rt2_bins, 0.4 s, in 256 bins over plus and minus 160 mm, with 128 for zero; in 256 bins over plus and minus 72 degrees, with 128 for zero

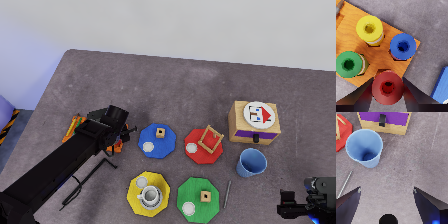R 294 -314 200, 57 8 -82, 14 -99 0, 69. L 445 232 67, 39 18 -90, 43 -90 0, 35. Camera 152 -4 782, 51 7 -86, 12 -99 -1

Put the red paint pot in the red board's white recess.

0 128 128 128 128 128 128 58 132 51 141 127 129 95 185
